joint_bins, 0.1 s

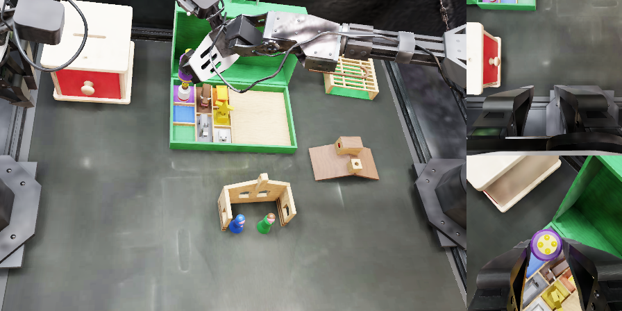R joints -19 33 -20 -20 41 31, 251 113 125, 39 47 -79, 76 -65 -1, 34. L joints 67 -50 45 -18 85 67, 106 352 206, 1 -37 -93, -100 0 -1, 25. Camera -260 191 700, 46 -21 -86, -10 -98 19

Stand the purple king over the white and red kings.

128 129 128 128 127 128 99 128 128 128 128 128 128 114
